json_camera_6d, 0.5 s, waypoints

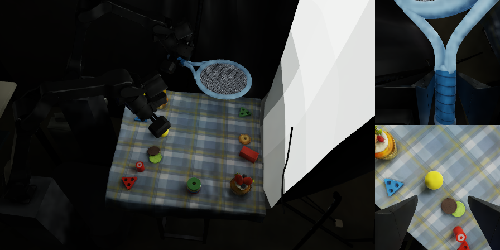R -114 -5 1029, 26 44 86, 64 59 -50, 75. L -19 -273 1300, 37 36 85, -48 86 -16, 24. Camera 922, 0 -62 -79
{"right": {"position": [-0.114, -0.005, 1.029], "rotation": [0.725, -0.677, 0.126, 0.637, 0.590, -0.497], "gripper": 0.075}, "left": {"position": [-0.019, -0.273, 1.300], "rotation": [0.796, 0.348, -0.496, -0.477, 0.865, -0.158], "gripper": 0.024}}

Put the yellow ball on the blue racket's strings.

{"right": {"position": [-0.106, -0.016, 1.056], "rotation": [0.689, -0.695, 0.206, 0.698, 0.560, -0.447], "gripper": 0.076}, "left": {"position": [-0.033, -0.283, 1.305], "rotation": [0.889, 0.228, -0.397, -0.326, 0.924, -0.199], "gripper": 0.000}}
